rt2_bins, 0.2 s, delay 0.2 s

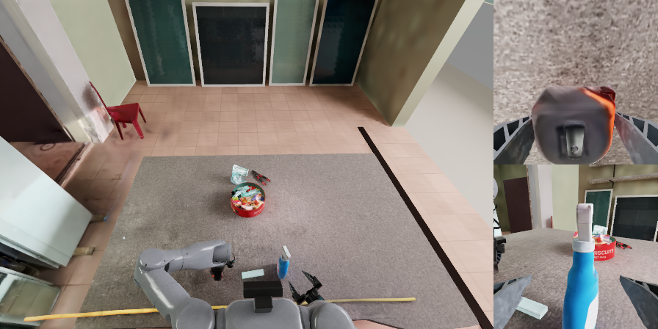R 226 -202 191, 86 50 -9, 50 -86 0, 82. L 308 194 56, 0 14 -99, -100 1 1, 65. Camera -112 58 1326, 69 -3 -72, -3 -100 1

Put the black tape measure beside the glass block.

0 128 128 128 128 128 128 0 129 124 124 128 127 127 179
